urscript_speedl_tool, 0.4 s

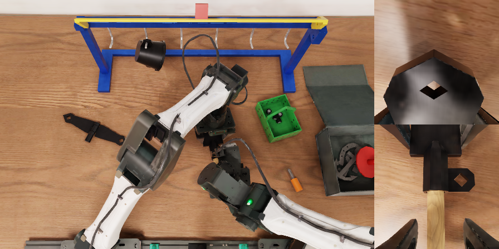R 96 828 167, -12 82 56, 99 3 17, 41. L 74 855 268, 0 97 -25, 98 5 19, 58. Camera 898, 0 94 34, 100 0 0

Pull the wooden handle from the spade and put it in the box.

speedl(in_tool([0.001, 0.002, 0.009, 0.00, 0.00, 0.00]), a=5) # right
rq_move(145) # right
speedl(in_tool([0.000, 0.000, 0.000, 0.00, 0.00, 0.00]), a=5) # left
rq_move(209) # left
